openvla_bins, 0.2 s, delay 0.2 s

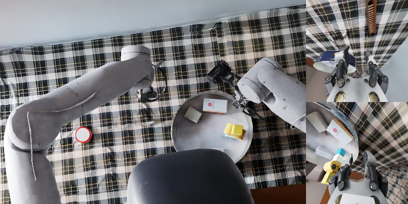R 276 -11 1196, 1 18 98, 69 -71 13, 31. L -16 -52 1221, 11 16 98, -1 -99 16, 45. Camera 1277, 0 -18 -98

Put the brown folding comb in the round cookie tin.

128 128 128 128 128 128 64 113 120 131 127 123 115 95
